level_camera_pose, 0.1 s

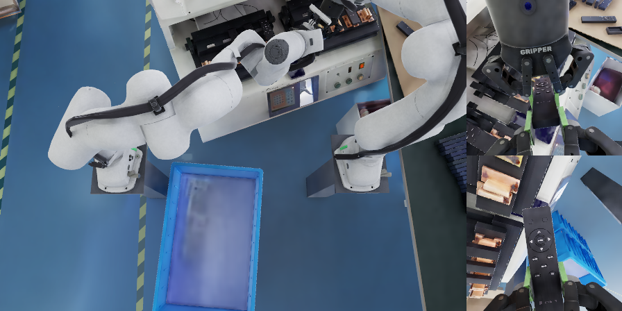R 298 1084 708, -25 92 -30, 77 0 -64, 35. L 274 1046 678, 47 69 56, 77 0 -64, 35. Camera 1258, -1 97 23, 100 1 0
R575771427475592470577500436035 L569761420547569556577500436035

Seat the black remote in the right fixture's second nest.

R575771427476592470577500437000 L569761419547568556577500436063
